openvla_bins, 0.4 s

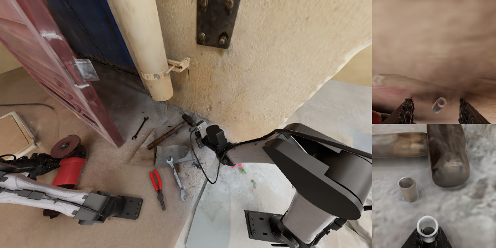R 66 57 620, -45 -26 85, 83 -48 29, 12. L -675 205 558, 34 20 92, -80 -45 40, 39. Camera 849, -5 -58 -81

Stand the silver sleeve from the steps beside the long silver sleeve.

128 130 131 126 129 127 23 128 129 130 127 130 126 109
